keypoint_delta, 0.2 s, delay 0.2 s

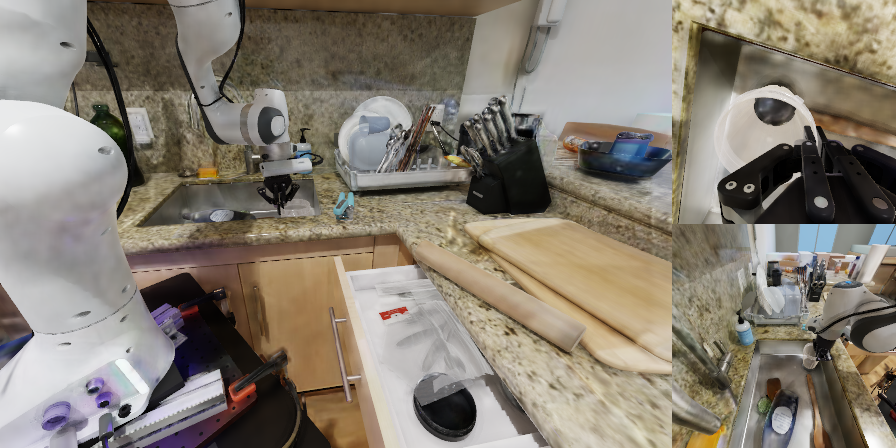R -174 361 793, 0 100 1, -91 0 -41, 7. Camera 508, 0 46 89, 100 0 0

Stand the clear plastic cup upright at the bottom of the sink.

R501498498527501510471500485
